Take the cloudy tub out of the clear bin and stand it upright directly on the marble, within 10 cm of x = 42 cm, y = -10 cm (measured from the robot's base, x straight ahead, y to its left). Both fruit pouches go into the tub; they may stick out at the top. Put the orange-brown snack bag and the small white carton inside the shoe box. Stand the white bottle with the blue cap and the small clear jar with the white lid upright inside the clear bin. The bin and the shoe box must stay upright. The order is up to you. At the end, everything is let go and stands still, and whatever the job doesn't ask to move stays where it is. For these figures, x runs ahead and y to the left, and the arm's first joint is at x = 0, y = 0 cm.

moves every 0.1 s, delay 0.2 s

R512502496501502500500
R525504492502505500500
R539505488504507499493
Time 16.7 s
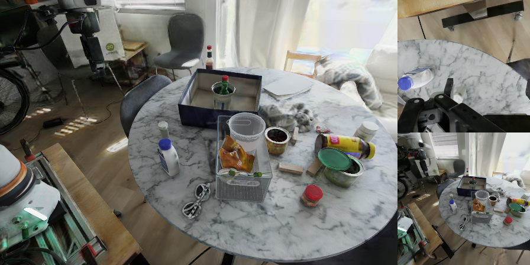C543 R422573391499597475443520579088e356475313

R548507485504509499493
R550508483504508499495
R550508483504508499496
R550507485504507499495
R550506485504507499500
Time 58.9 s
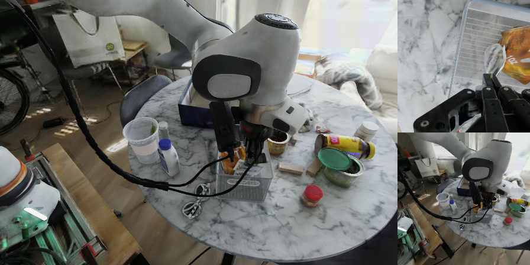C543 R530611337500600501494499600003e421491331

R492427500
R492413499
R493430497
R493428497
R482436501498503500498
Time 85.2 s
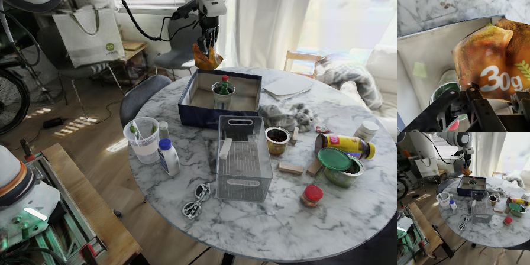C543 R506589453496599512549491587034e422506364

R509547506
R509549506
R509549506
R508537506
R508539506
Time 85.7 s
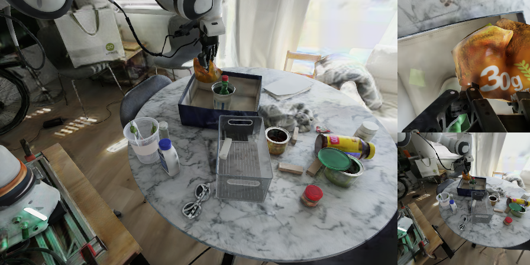C543 R506604453496599512550492586033e424509365

R508538505
R508535505
R508534505
R508530505
R508526505501499497490
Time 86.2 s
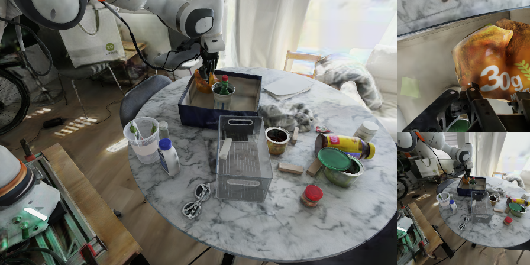C543 R506617453496599512551492586033e426513367

R508523505501499497490
R508517504501498497490
R507515504500498498490
R507514504500498498490
R507514504500498497490
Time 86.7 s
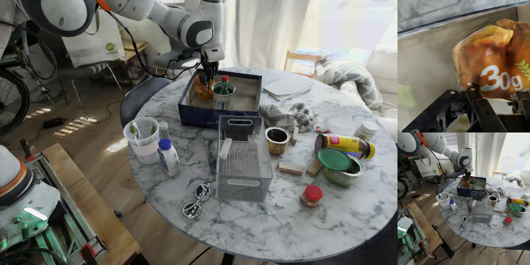C543 R506623454496599513551491585033e427516368

R508515504500498497490
R508516504500498497490
R507515504500498497490
R507512504500498497540
R508509504500498497540
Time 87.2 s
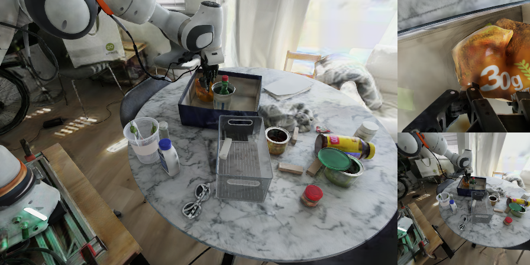C543 R506627454496599513551491585033e428517368

R507507504500498497540
R507506504500498497540
R507506503500498498537
R505505503500499498528
R504503503500499499519
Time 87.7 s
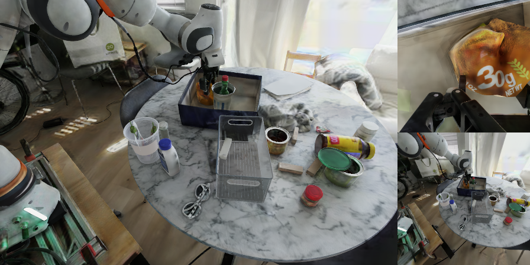C543 R507628454497599513550490586070e428518369

R503501503500500499509
R503499502
R502499501
hold
hold
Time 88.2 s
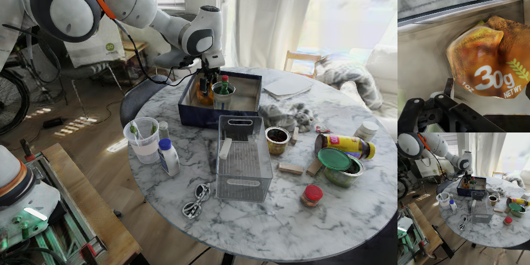C543 R508629455498599513550489586088e428519370

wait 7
R499485499
R499471499
R498448498
R497429497
R496418491
